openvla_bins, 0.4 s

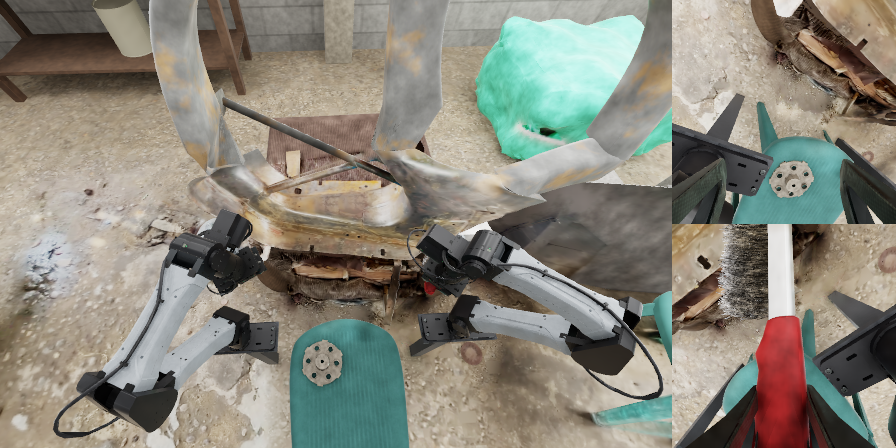R 253 149 757, -7 38 92, 79 59 -18, 30. L -226 130 738, 7 32 94, 86 -50 11, 74. Camera 1379, 0 -52 -86

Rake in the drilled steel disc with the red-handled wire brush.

100 150 125 136 96 80 0 128 128 128 128 128 128 192
